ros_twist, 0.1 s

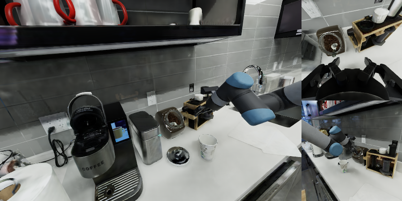R 618 91 373, 64 -1 -77, -10 -99 -7, 85. Camera 161 547 702, 90 -29 -34, -35 -93 -12

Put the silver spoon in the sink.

twist: {linear: {x: 0.059, y: 0.124, z: -0.062}, angular: {x: -0.08, y: -0.39, z: 0.34}}
gripper: {position: 0.085}
